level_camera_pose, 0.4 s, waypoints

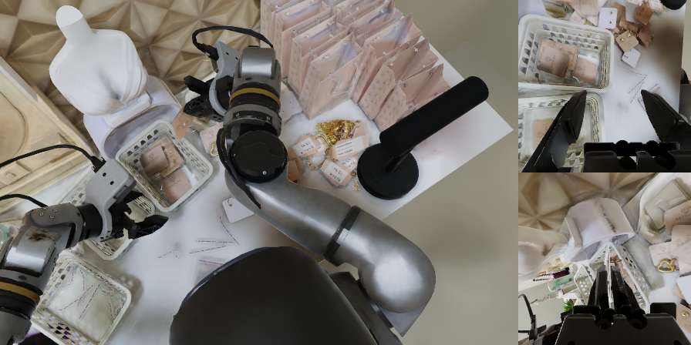R -121 608 337, -70 70 14, 71 71 4, 5. L -182 631 171, 54 75 39, 73 -19 -66, 64. Camera 743, 0 94 34, 100 0 0
R470652334430570514571571504005 L454658293554575539573481434064

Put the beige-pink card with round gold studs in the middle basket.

R496640350469584544590541486000 L479662292556557560576494435064
